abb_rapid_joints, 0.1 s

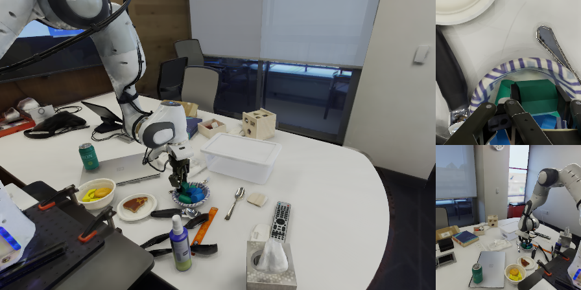R joints -7 47 -2 -122 5 170 59, 516 -94 58, 0 0 -100, 96 27 0, 44. Camera -45 -646 659, 73 49 -48, 54 -84 -3
MoveAbsJ [-7.3,47.4,-2.4,-122.4,4.8,170.5,59.4], vmax, fine, tool0;
g_MoveTo 44.0;

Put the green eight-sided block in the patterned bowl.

MoveAbsJ [-7.6,47.0,-2.3,-122.8,4.7,170.1,59.2], vmax, fine, tool0;
g_MoveTo 29.8;
